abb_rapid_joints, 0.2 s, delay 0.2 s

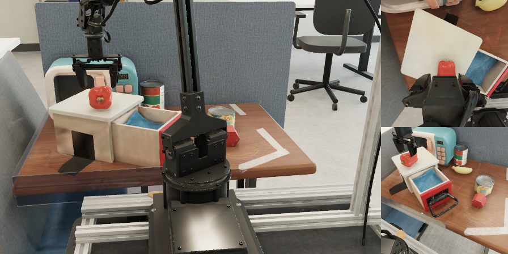R joints 30 8 7 1 73 34, 282 167 159, 0 0 -100, -9 -100 0, 53. Camera -523 65 379, 92 -10 -38, -11 -99 0
MoveAbsJ [30.0,8.4,6.7,1.0,72.7,34.5], vmax, fine, tool0;
g_MoveTo 52.6;

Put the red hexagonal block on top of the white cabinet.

MoveAbsJ [21.4,2.2,9.1,1.4,75.5,25.9], vmax, fine, tool0;
g_MoveTo 53.2;
